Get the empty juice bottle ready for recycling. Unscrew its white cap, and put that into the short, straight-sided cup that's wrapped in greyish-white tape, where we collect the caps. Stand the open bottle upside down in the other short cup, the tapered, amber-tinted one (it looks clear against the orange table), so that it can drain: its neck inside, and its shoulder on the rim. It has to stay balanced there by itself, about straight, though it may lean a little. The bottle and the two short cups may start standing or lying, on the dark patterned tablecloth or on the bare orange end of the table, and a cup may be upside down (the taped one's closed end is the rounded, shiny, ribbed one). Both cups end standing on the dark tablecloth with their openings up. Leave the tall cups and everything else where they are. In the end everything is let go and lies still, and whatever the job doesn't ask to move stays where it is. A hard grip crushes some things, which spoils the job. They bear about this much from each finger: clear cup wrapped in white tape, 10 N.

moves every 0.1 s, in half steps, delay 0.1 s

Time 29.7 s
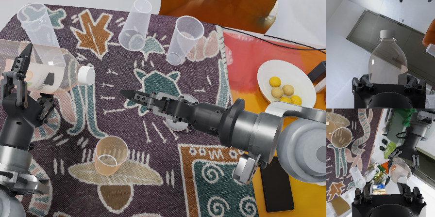C557 R523641334421546541440427467063e670595272 L486645352516482597547588508082e478640192

R464446504486488508500
R474460505491492506500
R488482501495496504500
R495490504
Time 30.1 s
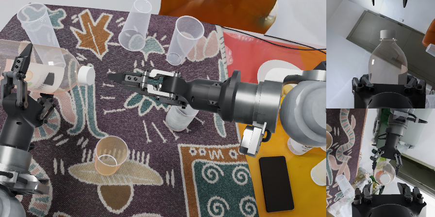C557 R517632333416545530447420471062e667594277 L486645352516482597547588508082e478640192

hold
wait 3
R494502502 L500500500500500500490
R488508503
R479516506500500500488
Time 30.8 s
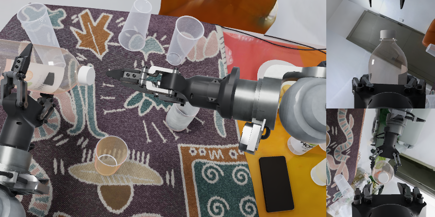C557 R516631334415544530448420471062e666594278 L486645352516482597547588508081e478640192

R472522505500500500488
R468522505498500501491
R466522505 Le485496500
R467522507 Le484494500
